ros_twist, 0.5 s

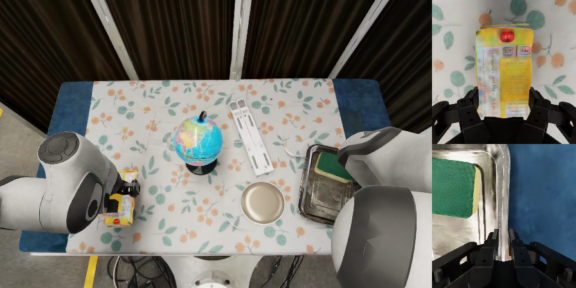R 374 -464 39, -1 0 -100, -28 -96 0, 13. L 364 244 82, 0 0 -100, -2 100 0, 62. Camera 173 -35 845, 41 1 -91, 0 -100 -1

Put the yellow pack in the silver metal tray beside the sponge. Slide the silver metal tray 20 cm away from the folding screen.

right_twist: {linear: {x: -0.001, y: 0.001, z: -0.002}, angular: {x: 0.00, y: 0.00, z: 0.00}}
right_gripper: {position: 0.000}
left_twist: {linear: {x: 0.000, y: 0.000, z: 0.000}, angular: {x: 0.00, y: 0.00, z: 0.00}}
left_gripper: {position: 0.022}
